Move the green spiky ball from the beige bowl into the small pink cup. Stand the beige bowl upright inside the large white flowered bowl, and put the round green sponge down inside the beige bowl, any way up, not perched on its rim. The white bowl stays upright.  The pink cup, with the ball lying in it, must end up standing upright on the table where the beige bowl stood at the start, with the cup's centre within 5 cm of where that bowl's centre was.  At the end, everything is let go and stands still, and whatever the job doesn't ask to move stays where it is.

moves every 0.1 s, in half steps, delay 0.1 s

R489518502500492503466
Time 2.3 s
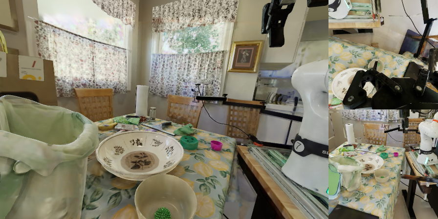C512 R552477305501596471475472407087e670414342

R480536503502482504466
R467562506504470508469
R454580506506462509480
R457574506505466506490
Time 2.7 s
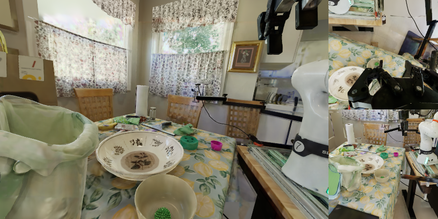C512 R550483305501596472485472405053e667412342

R452576505507464507500
R448578507506460509500
R454566506506464509500
R453572508506462509500
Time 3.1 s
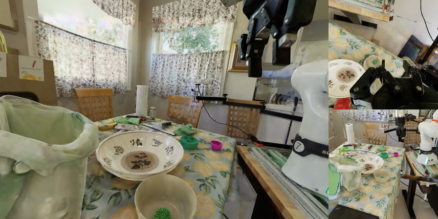C512 R544494306502597475503475403053e659408343

R450576509506460509500
R455568508506466509500
R453574508506464509500
R449578510506460509500
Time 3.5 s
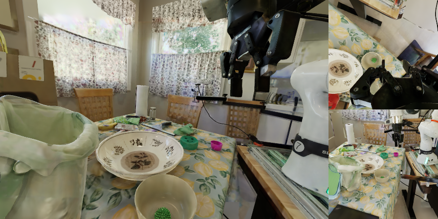C512 R539504307503597477520477405053e650405343

R454568509504464508500
R451574510504462508500
R447580509505460511500
R451568507506466509500
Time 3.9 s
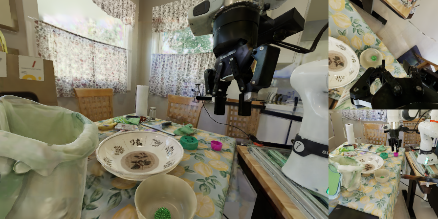C512 R533514308502598479538480410053e640403343

R451574507506464509500
R447578506506460509500
R449566506506464509500
R447572506506462509500
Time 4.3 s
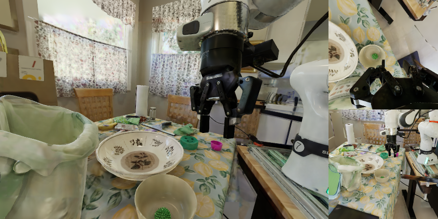C512 R529524309502598482551483416053e630403342

R439576506505460511500
R443566504505464511500
R442572506506464509500
R439578506506460509500
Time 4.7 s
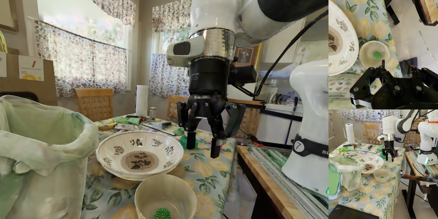C512 R524535310501599484567488427053e618403341

R443568504506464509500
R442576503505462511500
R439580503505460511500
R446572503505466511500
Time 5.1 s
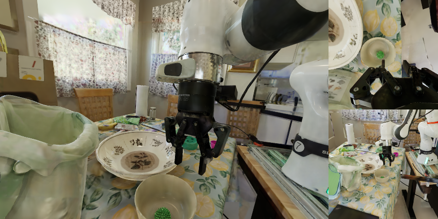C512 R519544311500599486578492438053e608405339

R449570503506468509500
R452564503504470508500
R454556502504472508500
R457548502504474508500
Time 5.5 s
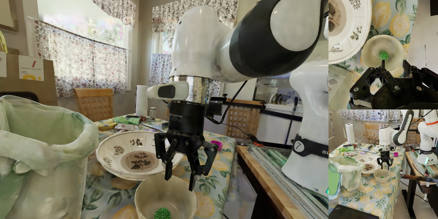C512 R515555311498599488587495452053e597409338

R462538502503480507500
R464532502503484507500
R469526502501488506500
R472524502501490506500
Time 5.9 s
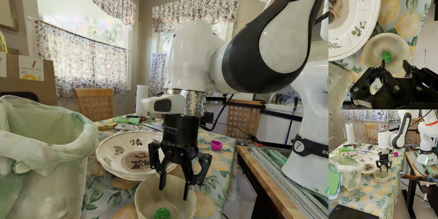C512 R512560311498599488591497458053e591412337

R473522503501492506500
R473522503501492506500
R474522501501492506500
R474518501501494506500
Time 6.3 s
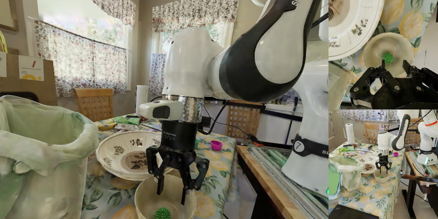C512 R512563311497599489592498461053e589413337

R476512503501494506500
R477508501502496504500
R477504501502496504500
R479502502
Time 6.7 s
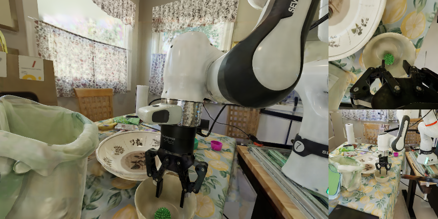C512 R511564311497599489592498462053e588414337

R480502501
R483504503
R488504504
R493504503
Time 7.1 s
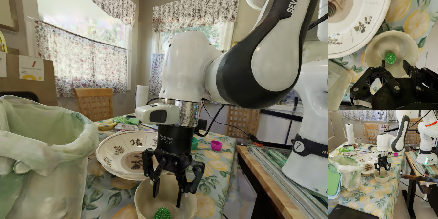C512 R509564311496599489593500463053e587415336

hold
hold
hold
hold
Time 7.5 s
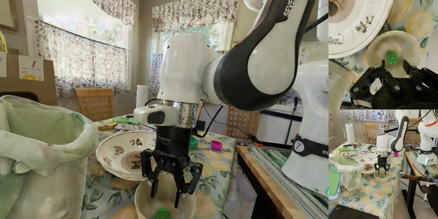C512 R508565311496599489593500463053e586415336

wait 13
R498514496
R493530490
R492546487
R493556485
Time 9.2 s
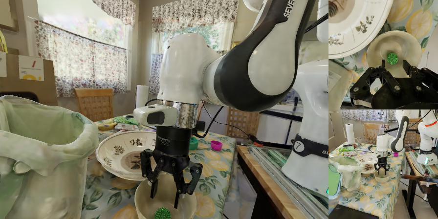C512 R508566311495599490593500462053e585416336

R493558485
R492552484
R489544485
R489538485
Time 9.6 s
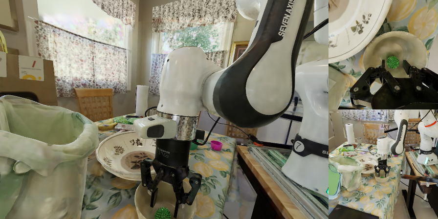C512 R508572311496599490593500462053e581419336

R490536486
R492532487
R495526489
R500520490
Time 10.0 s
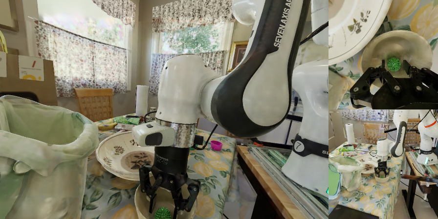C512 R508575310496599490593500462053e578421335

R499516492
R499512492
R499510492498498499460
R499510492498498499460
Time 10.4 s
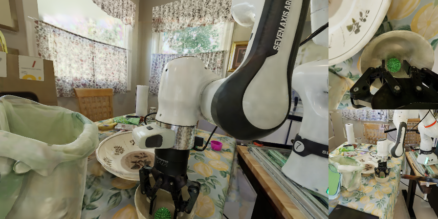C512 R508575310496599490593500462049e578421335

R499510492498500499460
R497510493498500499462
R499510494498500499469
R498508496498500499469
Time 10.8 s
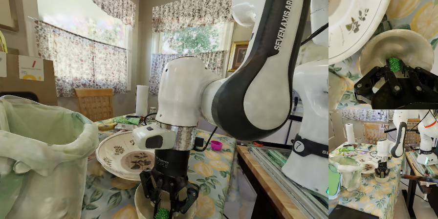C512 R508576310496599490593500463031e578421335

R497506498499500502469
R497506498
R497506498
R498506499
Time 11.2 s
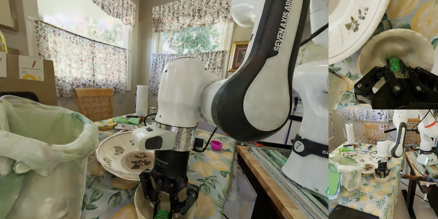C512 R508576310496599489593500463031e578421335

R498506499
R500506500
R502478504
R504448508500502500490
R520414534500518497490
R539382559501536496490
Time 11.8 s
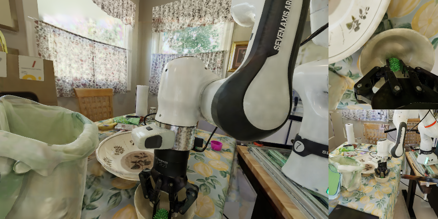C512 R507574310495599489592501461031e580419336

R563384581502542494490
R581398589502542494490
R592420588500540493490
R583444563500530493490
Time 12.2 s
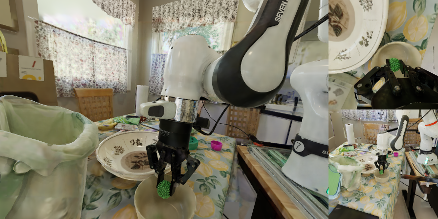C512 R511561321494599491583500444031e590413339

R581458562499530494490
R580466567499532494490
R583468576499536494490
R571470562499530494490
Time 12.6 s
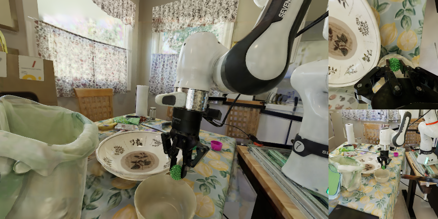C512 R519559331494600493574499433031e598409341

R571472562498530496490
R575476563498532496490
R582480571498536496490
R570480557500530497490
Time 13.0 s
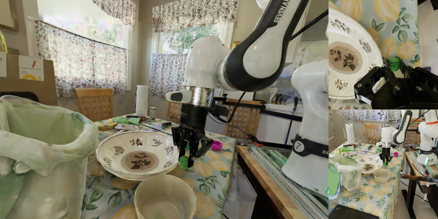C512 R526558341495600494563498423031e604406344

R569482559500530497490
R569484561500532497490
R577486572500534497490
R566486559500528500490
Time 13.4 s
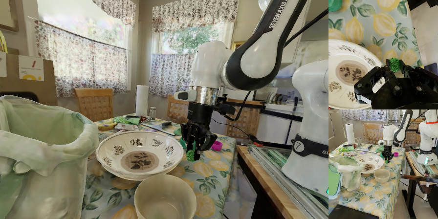C512 R533558351496600494551497414031e609405346

R568486560500528500490
R568488560503530500490
R574490569503532500490
R562490554502526501490
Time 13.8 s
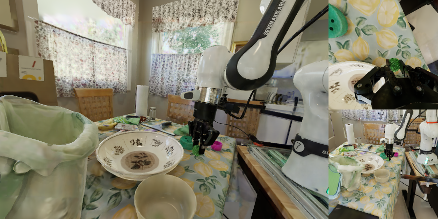C512 R540558361497600496538497407031e613404348

R564490558500528500490
R566490559500530500490
R572490568501534498490
R562490551500526500490
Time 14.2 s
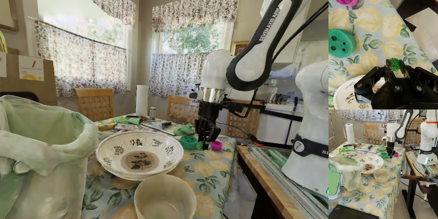C512 R547558371497600497524497403031e616404349

R562490551500528500490
R563492552500530500490
R569494561501534498490
R560494547500526500490
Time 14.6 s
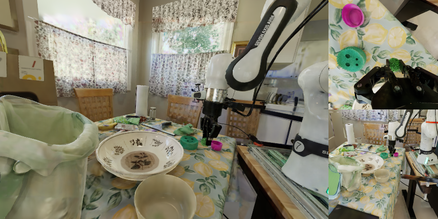C512 R554558381498600498509498400031e619403351

R560496550500526500490
R562496551502530501490
R568498560503534500490
R556498545501526498490
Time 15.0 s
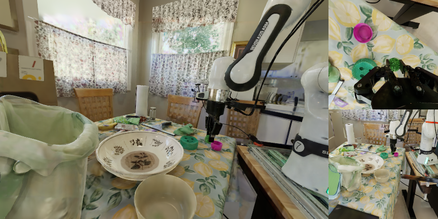C512 R562559391499600499495499400031e620403353

R555504547500526500490
R553508550500530500490
R559514562501534498490
R550514550500528497490
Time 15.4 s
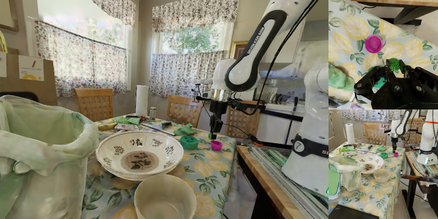C512 R567559399498600499483499401031e621403354

R546524550500524497490
R540530548500522497490
R536536545500522497490
R534536541500518497490
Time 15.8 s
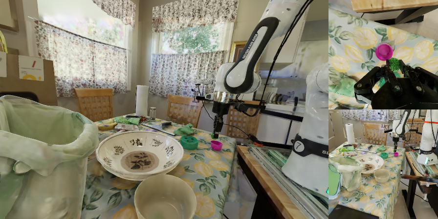C512 R574562408499600500469500405031e618404358

R532532535500514497490
R523522523500508497490
R518522513
R514522505
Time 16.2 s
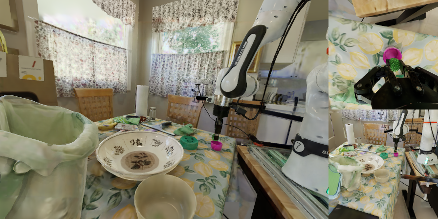C512 R577566412500600501463501407031e612406362

R512522501
R510522497
R508522496
R508522496
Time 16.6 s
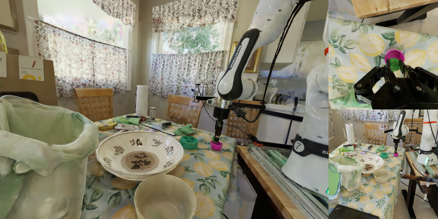C512 R578569412500600501462501407031e609407364

R510520497
R510514497
R508508499
R506504499
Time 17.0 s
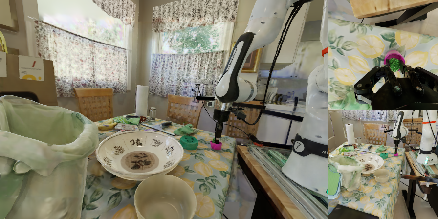C512 R579571412501600501463501407031e606409365

R504502498
R505502496
R505502496
R504500498
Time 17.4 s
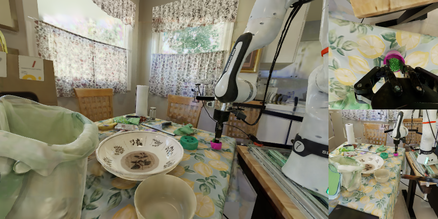C512 R579571412500600501463501407031e606409366

R502500497
R502500497
R502500497
R502500497
R502500497
R502500497
R502500497
R502500497
R502500497
R502500497
R502500497
R502500497
R502500497498500499521
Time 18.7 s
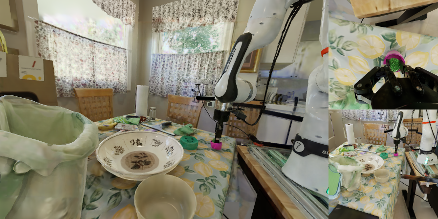C512 R579571412500600501463501407031e606409366

R502500497498500499521
R502500497498500499521
R499500494498498499513
R494498498
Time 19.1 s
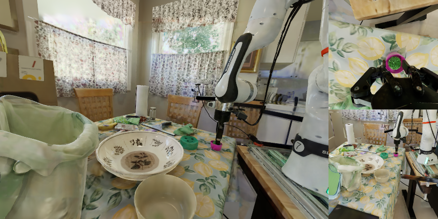C512 R580572412501600500463500407052e606409366

R495496504
R495496507
R495496507
R497496505
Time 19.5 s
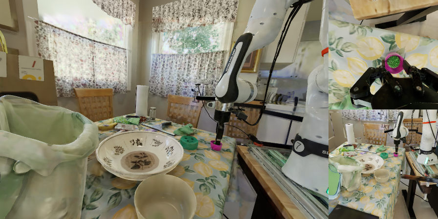C512 R580572411501600500464500407052e606409365

R495496504
R495498504
R496498502
R497498500
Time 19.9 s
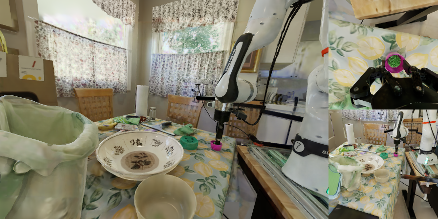C512 R579572412501600500464500407052e606409366

hold
hold
hold
R493474490499502502500
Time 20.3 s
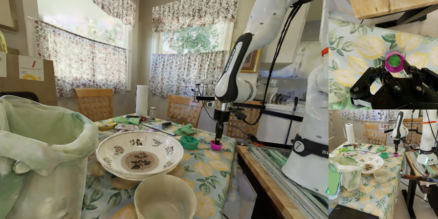C512 R579571412501600500463500407052e607408365

R487450481
R471440458498506503490
R457440436495508507490
R451446414494510508493
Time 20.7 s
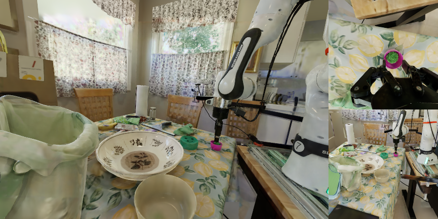C512 R576566410502600499461500408042e612406362

R464462426494508508500
R464472423495508507500
R461478421495508507500
R453480410494508505500
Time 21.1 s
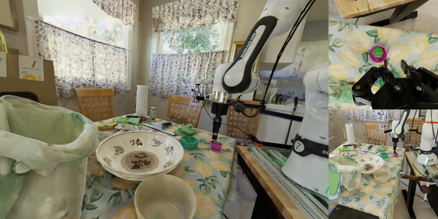C512 R570561400499600496457496410042e619404356

R463484425494506505500
R459486422493508507500
R458486421493510507500
R452486412493512507500
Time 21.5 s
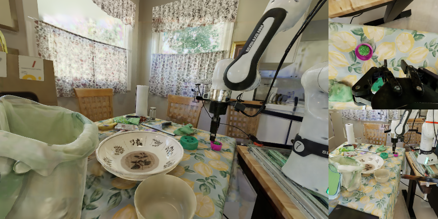C512 R563559390497600494455493411042e621403353

R461488423494510505500
R461490423494510505500
R461490421494510505500
R454490413491512506500
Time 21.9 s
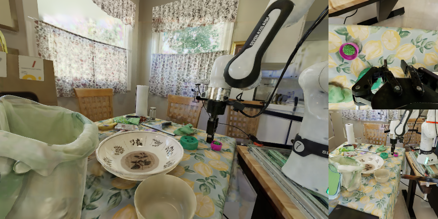C512 R556557380495600492451491413042e622403351

R463492427494508505500
R460492425494508505500
R454490426494510505500
R447490419493512507500
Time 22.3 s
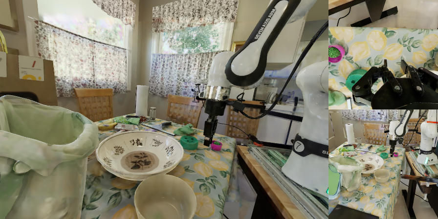C512 R551556370494599490448488415042e622403349

R454492433494510505500
R454492433494510505500
R451494431494510505500
R444496423494512505500
